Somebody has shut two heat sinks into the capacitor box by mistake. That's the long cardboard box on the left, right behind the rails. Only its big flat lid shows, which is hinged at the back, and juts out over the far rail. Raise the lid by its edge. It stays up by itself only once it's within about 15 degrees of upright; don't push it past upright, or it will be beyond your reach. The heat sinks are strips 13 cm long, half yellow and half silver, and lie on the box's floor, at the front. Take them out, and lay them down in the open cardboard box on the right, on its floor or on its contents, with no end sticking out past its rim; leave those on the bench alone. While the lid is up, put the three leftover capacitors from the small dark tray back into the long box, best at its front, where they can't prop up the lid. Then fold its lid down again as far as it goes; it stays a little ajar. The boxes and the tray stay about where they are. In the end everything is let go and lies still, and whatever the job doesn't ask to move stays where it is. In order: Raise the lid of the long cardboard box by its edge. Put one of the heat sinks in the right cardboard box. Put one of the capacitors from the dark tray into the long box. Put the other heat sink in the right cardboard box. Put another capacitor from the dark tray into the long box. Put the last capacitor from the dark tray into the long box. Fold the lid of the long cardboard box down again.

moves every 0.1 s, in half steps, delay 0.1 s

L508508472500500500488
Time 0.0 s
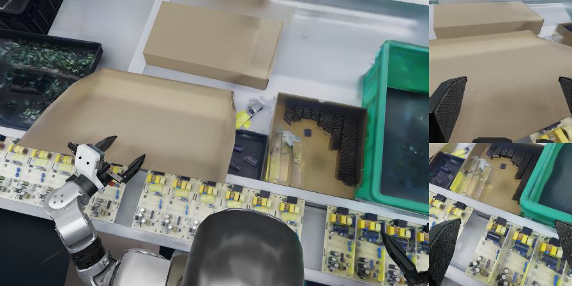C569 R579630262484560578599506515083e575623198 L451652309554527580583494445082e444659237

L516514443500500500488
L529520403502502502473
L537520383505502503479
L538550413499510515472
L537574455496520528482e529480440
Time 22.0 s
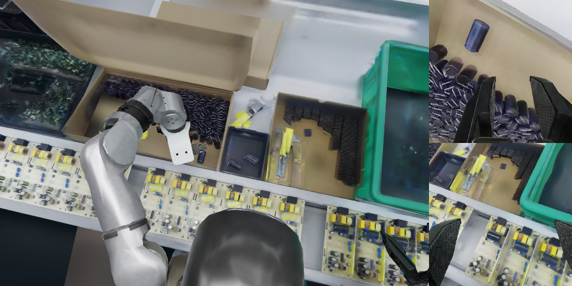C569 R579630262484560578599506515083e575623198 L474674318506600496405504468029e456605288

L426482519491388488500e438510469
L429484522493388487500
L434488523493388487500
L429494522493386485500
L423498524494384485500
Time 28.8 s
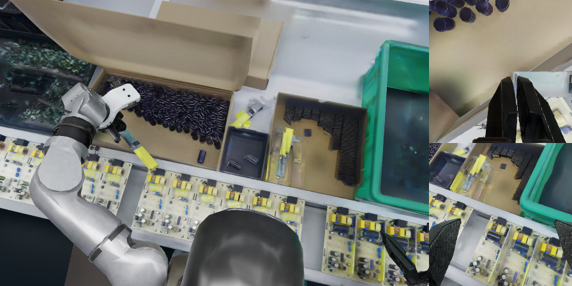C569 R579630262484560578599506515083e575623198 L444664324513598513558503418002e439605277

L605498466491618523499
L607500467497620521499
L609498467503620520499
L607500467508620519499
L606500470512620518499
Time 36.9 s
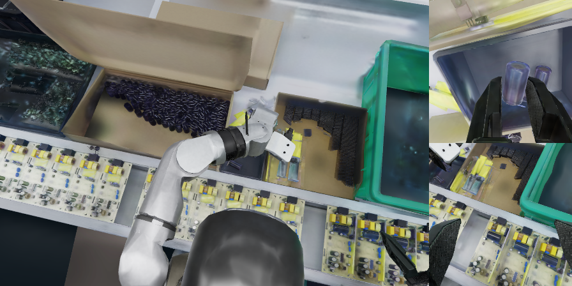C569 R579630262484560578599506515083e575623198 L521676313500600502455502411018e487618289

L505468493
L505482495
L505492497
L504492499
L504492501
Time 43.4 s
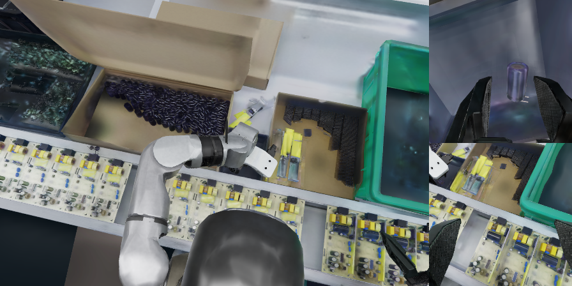C569 R579630262484560578599506515083e575623198 L512687307501600499450499413036e476622291

L494516501500502502464
L494508501500502502477
L496506499500502502484
L496506499500502502484
L494506499500502502484
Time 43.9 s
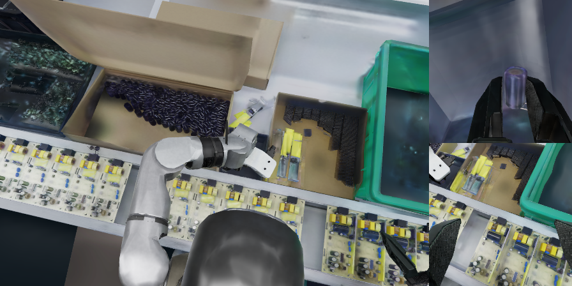C569 R579630262484560578599506515083e575623198 L512689307501600499450500413017e476623291

L496480499
L496454499
L498424498
L503408495
L505420493
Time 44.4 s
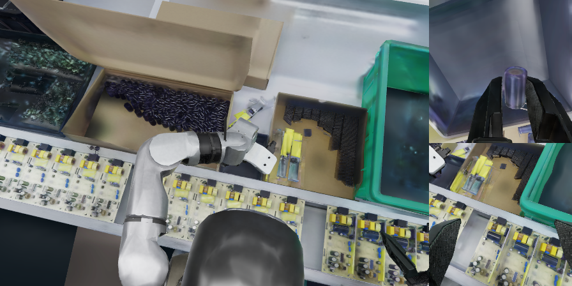C569 R579630262484560578599506515083e575623198 L511680309500600502449501414017e475618292

L504438491
L503468493
L503482495
L503492497
L503492497
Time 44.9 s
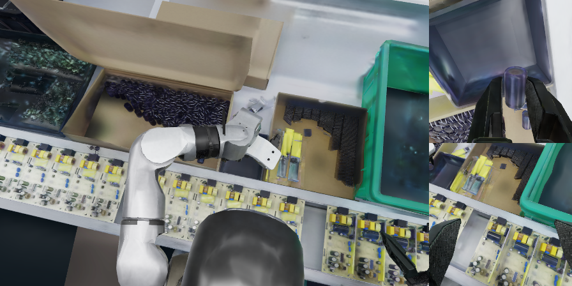C569 R579630262484560578599506515083e575623198 L511671308499600500448500414017e474612292

L504492499
L504492499
L504494499
hold
hold
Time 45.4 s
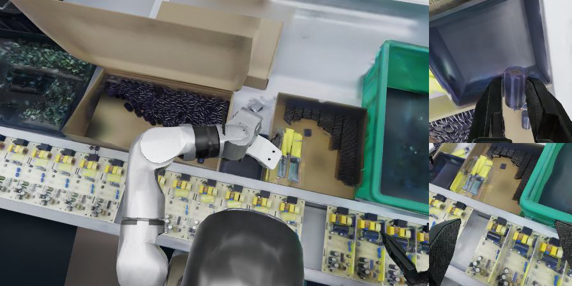C569 R579630262484560578599506515083e575623198 L512670307500600500449500414017e473611292

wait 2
L470498511500492500490
L437496523498486500490
L397498534498478500490
L375506537497478503490
L363520539498478502490
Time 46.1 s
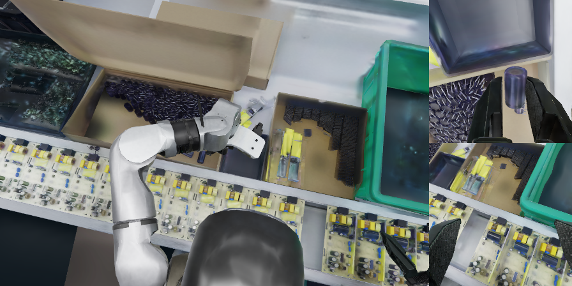C569 R579630262484560578599506515083e575623198 L499669312501600500460500409017e464610291

L363532539498478502490
L371548538500478502490
L379556538502480502490
L418564527502488502490
L451566517502494502490
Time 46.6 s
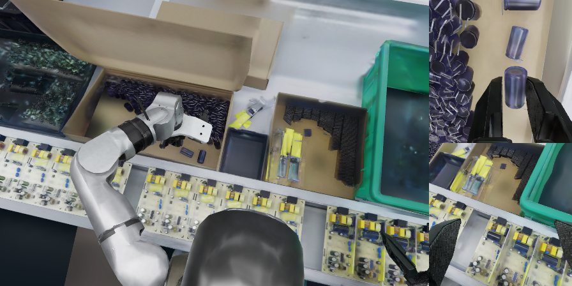C569 R579630262484560578599506515083e575623198 L472677320501600499477499403017e449614286

L479560509
L489554505
L493534504500500502514
L494516501500500502514
L492506500500498502511
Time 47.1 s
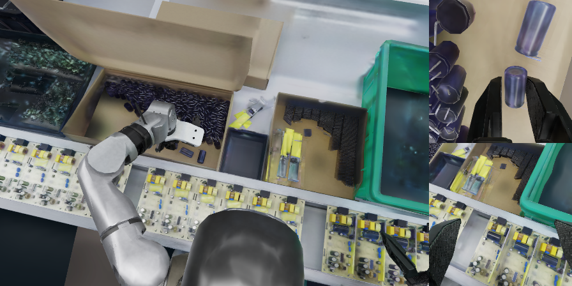C569 R579630262484560578599506515083e575623198 L468687322502600500478500402023e449619287

L493506497
L493506495
L495506495
L495506495
L495504497
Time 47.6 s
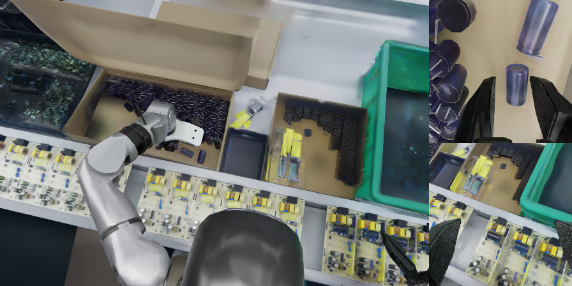C569 R579630262484560578599506515083e575623198 L468687322501600500478500402029e449619287

hold
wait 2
L500470500
L500442500
L504400507511502495507
L509378512521502491507
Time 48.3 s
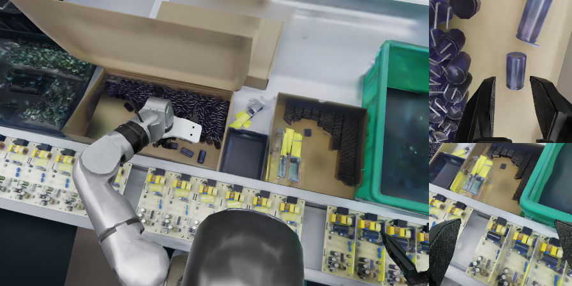C569 R579630262484560578599506515083e575623198 L467681322501600502479502402030e447616285

L513364522532502487515
L518362527539504483512
L520362532545504482515
L521358536547502481509
L523358540547502481509
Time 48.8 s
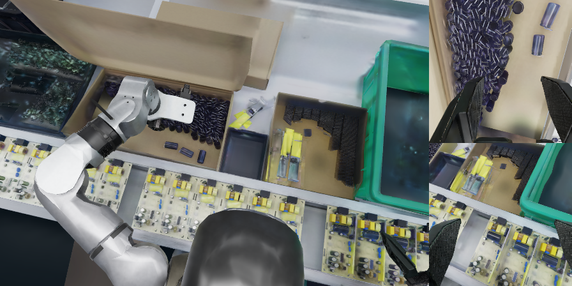C569 R579630262484560578599506515083e575623198 L468652328512595527482529406052e440604278

L520356541549502481506
L518356543549502481505
L517354545549502481500
L515358546547502481500
L514366542543502482500
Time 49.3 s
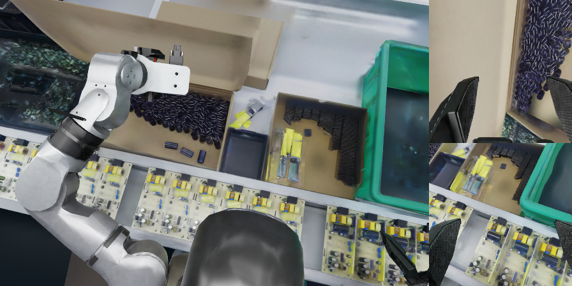C569 R579630262484560578599506515083e575623198 L471622337524578558488562422060e439599274

L511394532534502486500
L510420524526502490500
L507454515515502494500
L506476507508502498500
L505488503
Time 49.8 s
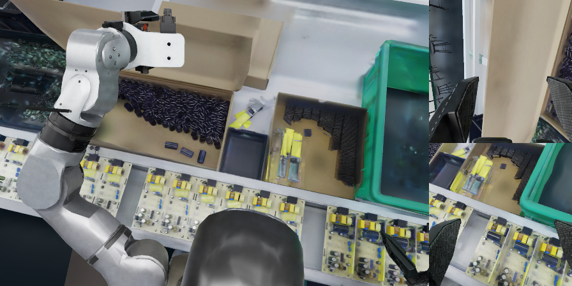C569 R579630262484560578599506515083e575623198 L473605343530563572493576436060e441596275

L506490501
L506490501
L506492499
L504494499
L502496500
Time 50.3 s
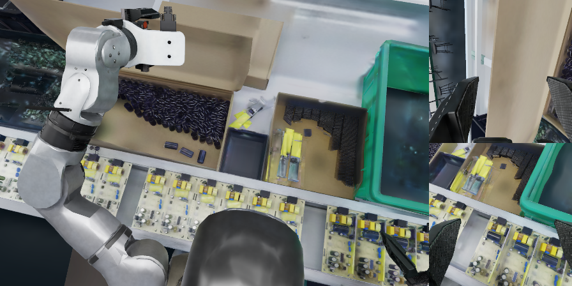C569 R579630262484560578599506515083e575623198 L473604344530562572493577437060e441596275

hold
hold
hold
L509500529500500500511
L513500558500500500511
L520524579500498500506
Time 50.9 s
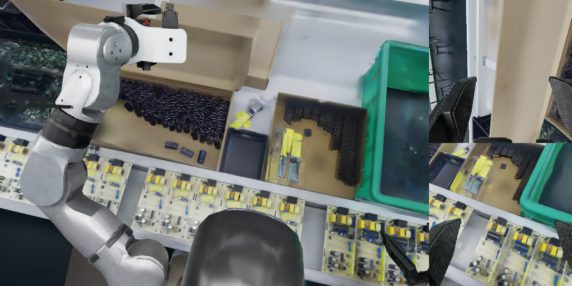C569 R579630262484560578599506515083e575623198 L475603346531562572492577437067e443596276

L513548583
L508560560
L500554537
L477540491494504491478
L468532460488514482478
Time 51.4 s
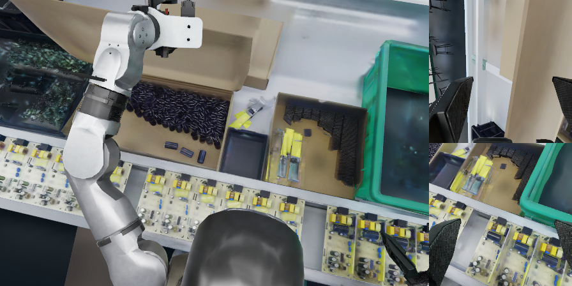C569 R579630262484560578599506515083e575623198 L478613359530562572493577437066e451599283

L456526426479524472470
L461526408474532467481
L460532396472532467480
L461532392472532469489
L467540391475528473492
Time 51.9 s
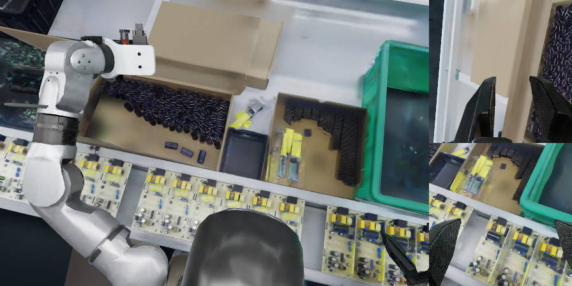C569 R579630262484560578599506515083e575623198 L464621343550566556498565424026e437604274

L467544393478524476500
L471562400481518480505
L473576410483514481506
L478592423488508482515
L479596435492502483512
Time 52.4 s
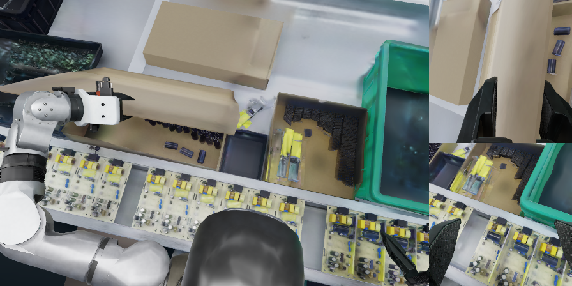C569 R579630262484560578599506515083e575623198 L455636321565566538496552415028e428606260

L480606447498496484521
L480612457503490487515
L484602473506486488518
L486588483508486492511
L482550486507488494509
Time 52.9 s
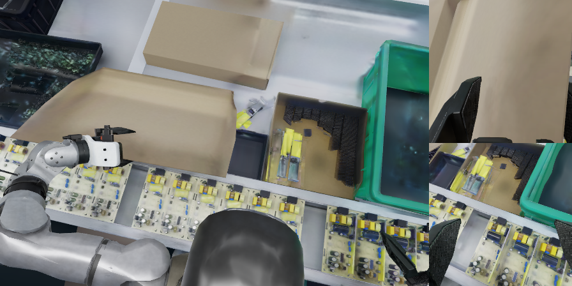C569 R579630262484560578599506515083e575623198 L451660311569561539503551414058e427609258

L478524483505490497500
L457486467502490500506
L437464451498488502500
L436452453498488500500
L448460461498488498500
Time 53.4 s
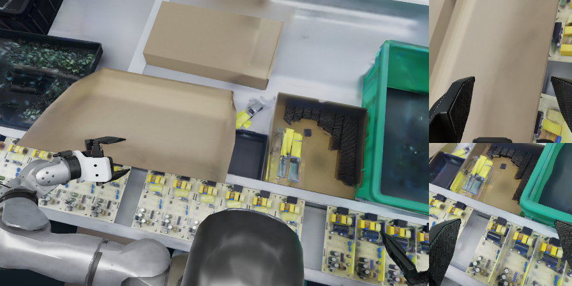C569 R579630262484560578599506515083e575623198 L445660305568559545507555417068e427609257

L468480477498492498500
L478490486498492500500
L487500495498494500500
L487502495496494501500
L488504494498494500500
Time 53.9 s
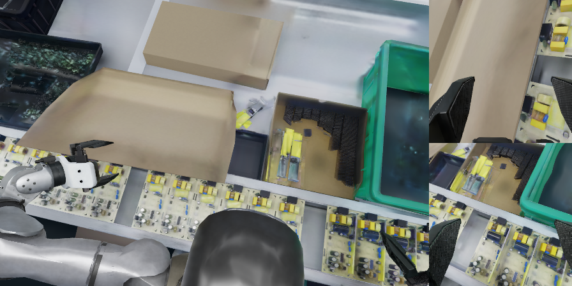C569 R579630262484560578599506515083e575623198 L441656302568558546509555417068e427607254

L487504495498494500500
L491502496
L493502497
L496500499
hold
